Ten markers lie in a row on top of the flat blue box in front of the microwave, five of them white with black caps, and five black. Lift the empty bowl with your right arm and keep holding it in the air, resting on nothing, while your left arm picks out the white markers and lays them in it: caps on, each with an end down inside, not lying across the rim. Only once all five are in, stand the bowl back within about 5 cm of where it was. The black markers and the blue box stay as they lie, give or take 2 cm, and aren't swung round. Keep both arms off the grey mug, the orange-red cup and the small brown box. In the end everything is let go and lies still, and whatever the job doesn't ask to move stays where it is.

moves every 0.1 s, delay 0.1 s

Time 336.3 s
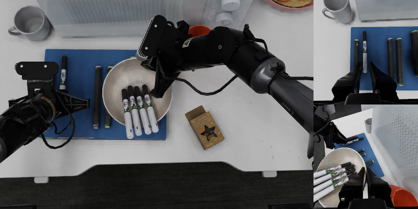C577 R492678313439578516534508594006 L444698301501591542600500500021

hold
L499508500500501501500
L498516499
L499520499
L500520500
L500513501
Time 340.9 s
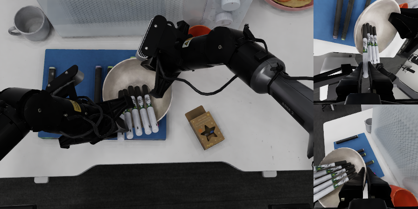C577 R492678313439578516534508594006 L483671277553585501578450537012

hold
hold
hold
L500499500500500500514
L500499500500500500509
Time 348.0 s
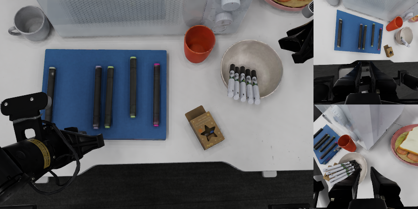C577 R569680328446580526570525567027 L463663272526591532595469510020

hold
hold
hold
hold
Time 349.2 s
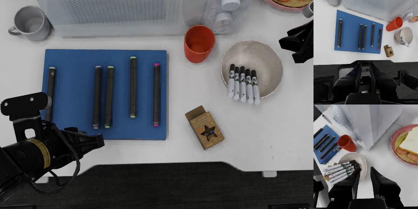C577 R569680328446580526570525567027 L463663272526591532595469510020

done
